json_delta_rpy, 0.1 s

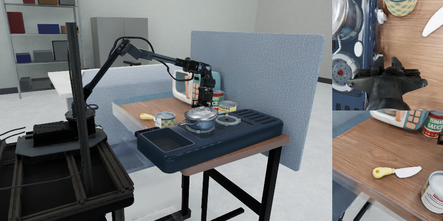R 377 -159 32, -24 -25 -94, -18 96 -21, 18. Camera -82 -849 331, 41 86 -32, 90 -43 0

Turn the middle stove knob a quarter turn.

{"arm": {"position": {"x": -1.9, "y": 3.2, "z": -0.1}, "rotation": {"roll": 0.0, "pitch": 0.1, "yaw": -0.1}, "grip": 0.29}}
